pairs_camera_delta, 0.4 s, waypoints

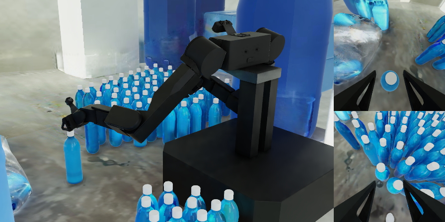R 83 -90 2103, -62 48 62, 51 -35 79, 63. L -453 67 1738, -66 36 66, 58 -30 75, 63. Camera 954, 0 -94 -34

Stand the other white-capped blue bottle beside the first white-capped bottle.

R: position x=-24 y=+13 z=-3 rotation rx=-4.2 ry=-1.0 rz=-3.0 grip=+1 | L: position x=+17 y=+4 z=-24 rotation rx=-2.8 ry=+0.2 rz=-1.8 grip=+1
